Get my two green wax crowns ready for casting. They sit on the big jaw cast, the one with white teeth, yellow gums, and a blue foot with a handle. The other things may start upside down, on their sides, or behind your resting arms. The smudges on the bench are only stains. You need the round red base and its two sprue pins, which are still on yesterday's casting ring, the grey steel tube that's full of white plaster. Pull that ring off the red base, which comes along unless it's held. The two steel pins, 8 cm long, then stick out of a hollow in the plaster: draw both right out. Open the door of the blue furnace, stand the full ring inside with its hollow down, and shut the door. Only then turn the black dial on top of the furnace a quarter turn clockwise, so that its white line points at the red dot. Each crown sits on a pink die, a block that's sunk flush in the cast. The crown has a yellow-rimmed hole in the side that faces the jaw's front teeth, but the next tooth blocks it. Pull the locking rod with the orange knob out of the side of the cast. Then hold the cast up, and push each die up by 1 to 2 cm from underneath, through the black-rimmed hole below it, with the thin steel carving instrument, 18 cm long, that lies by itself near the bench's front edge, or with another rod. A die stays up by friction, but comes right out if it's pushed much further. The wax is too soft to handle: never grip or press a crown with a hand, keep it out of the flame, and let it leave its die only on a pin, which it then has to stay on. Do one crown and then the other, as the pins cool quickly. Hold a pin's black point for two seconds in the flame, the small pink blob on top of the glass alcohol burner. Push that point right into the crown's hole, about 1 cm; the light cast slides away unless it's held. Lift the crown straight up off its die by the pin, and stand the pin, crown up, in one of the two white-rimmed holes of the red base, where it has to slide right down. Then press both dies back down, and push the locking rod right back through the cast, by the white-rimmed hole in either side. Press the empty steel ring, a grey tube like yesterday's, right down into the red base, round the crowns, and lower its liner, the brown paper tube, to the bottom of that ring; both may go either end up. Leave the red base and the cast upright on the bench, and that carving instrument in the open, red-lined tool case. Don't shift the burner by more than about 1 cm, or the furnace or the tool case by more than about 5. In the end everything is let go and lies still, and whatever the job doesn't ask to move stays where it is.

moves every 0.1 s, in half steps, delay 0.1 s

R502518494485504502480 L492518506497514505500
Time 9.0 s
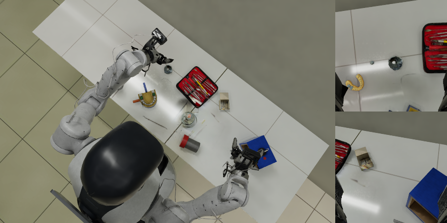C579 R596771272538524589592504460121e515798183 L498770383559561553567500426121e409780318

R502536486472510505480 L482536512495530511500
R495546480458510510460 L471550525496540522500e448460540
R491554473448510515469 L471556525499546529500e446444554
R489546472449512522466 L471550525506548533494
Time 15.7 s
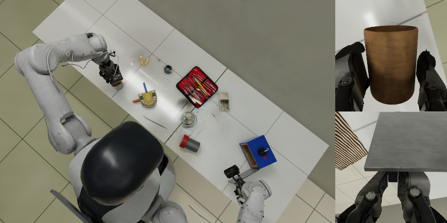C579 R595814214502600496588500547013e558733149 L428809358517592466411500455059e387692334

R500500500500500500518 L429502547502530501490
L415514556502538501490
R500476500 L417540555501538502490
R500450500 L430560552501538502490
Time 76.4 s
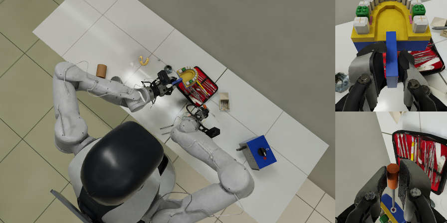C579 R554797314557564552444576468014e563711233 L515792350585526546548499412013e389746338

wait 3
L490476508500508500490
L477454515500516500490
R495500497509492506490 L465426505502532499490
R489500493519484513490 L461412483502546499490
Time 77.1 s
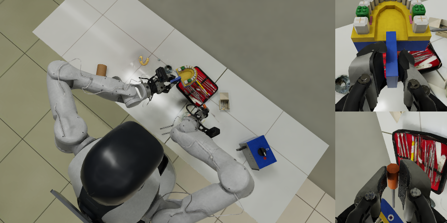C579 R553796315555563555444576468014e564712231 L512786350589527537538498408013e383740338

R472504482524478525490 L464416464504552499490
R451506481528472534490 L475428446504556499490
R433506478527470538490e542564395 L464438434502554501490
R424508476525470540490e530568404 L449438435502550501490
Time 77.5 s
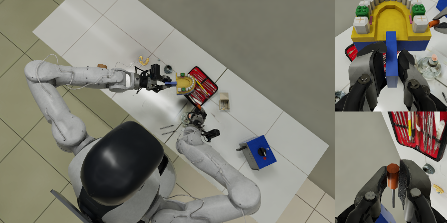C579 R545795314530558575435571471014e571717216 L505771339597526498498499400013e369729332

R409506478524470544490 L433442439502542499490
R404504479520470542490 L426446443502534499490
R399504482519470544490 L419450447500526500490
R399504482519470544490e499562465 L418450449500522500490
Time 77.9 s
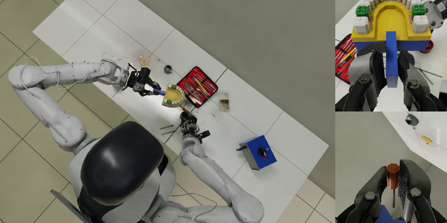C579 R524795310493547588424554465014e575730202 L491760325592526469468499405013e359723324

R397506481519470544490e495566478 L421454454502516501490
R399506482519472544490 L424458459502512501490
R400508480519472544490 L442468470500506500490
R400508480519472544490 L460476481e475472454
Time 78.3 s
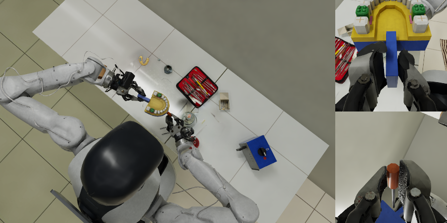C579 R502794307460524589418535454014e574742199 L475751316587526459457499410013e349718312

R406508481515472545490 L480488490e490478477
R411508483512470547490 L493502496
R433504486509472544490e472564526
R451502489504474540490e472556521
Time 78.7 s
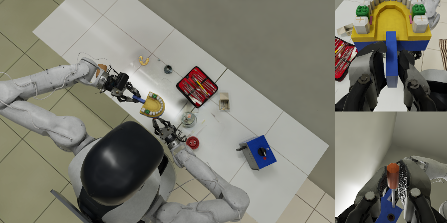C579 R483794303437496578422514438014e570754206 L471748314587526459458500409013e346715306

R476498498501480529490
R487498501499486518490
R499498502500494508490
hold
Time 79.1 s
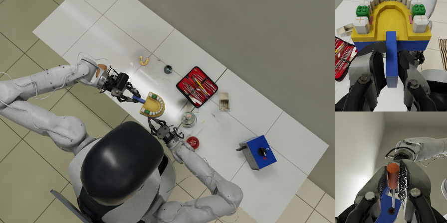C579 R477793302429483569430500428014e567760209 L471748314587526459457500409013e346715306

hold
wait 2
R505488497
R510478492496500499490
R509468496
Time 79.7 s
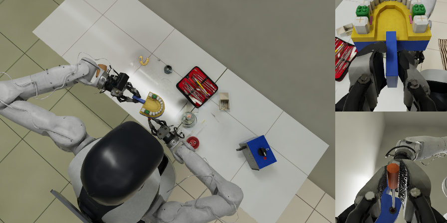C579 R478792301429483569430499428014e567760209 L471748314587526459457500410013e346715306

R504462499
R500462500
R500466500
R498476499
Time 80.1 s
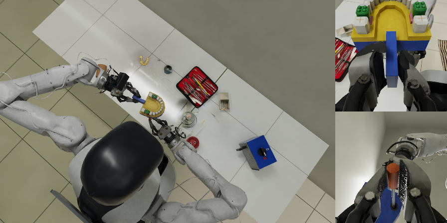C579 R479786301429485569430498428014e569756207 L471748314587525459457499410013e346715306

R498488499e500504492
R500518500
R500544500
R505554514
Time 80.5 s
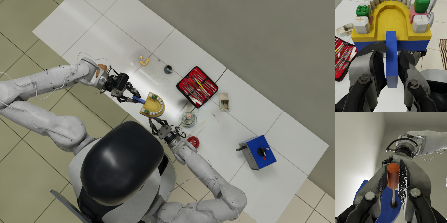C579 R479786301429483569430499428014e569757206 L471749314587526459457500410013e346715306

R508554523
R520530549
R530512568
R531496570e486512527
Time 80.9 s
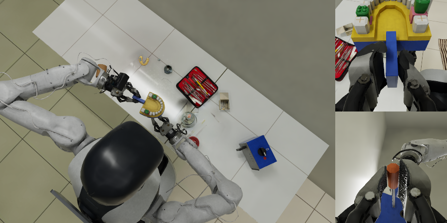C579 R482794308429484569431498428014e566761211 L471749314587526459457500410013e346715306

R527496561e486514521
R516484533
R505472512
R500464500
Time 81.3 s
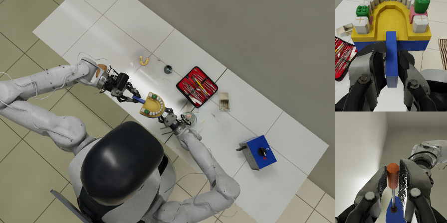C579 R486792318429484569430499428014e564762215 L471749314587526459457500410013e346715306

R500462500
R500464500
R500466500
R499476502
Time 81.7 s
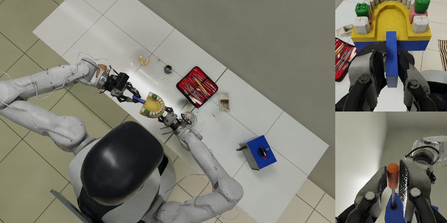C579 R486786318429485569431498428014e566759214 L471748314587525459457499410013e346715306

R501486502
R502516501
R502540501
R498550499e483532502
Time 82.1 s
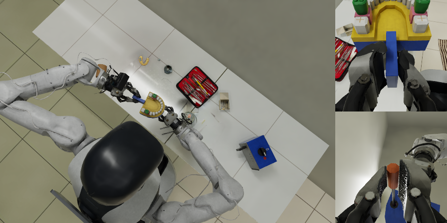C579 R487786318429483569430499428014e566759214 L471748314587526459457499410013e346715306

R497548497e484530500
R500524500
R498506499
hold
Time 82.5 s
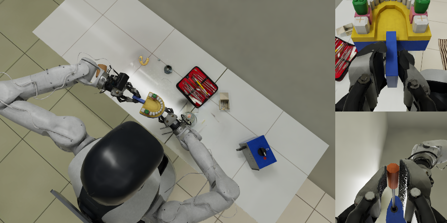C579 R487793318429484569430499428014e564763214 L471749314587526459457499410013e346715306

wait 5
R499504496495492488490
R496506491489486478490
R501500482491478463490
R499500471492472452490
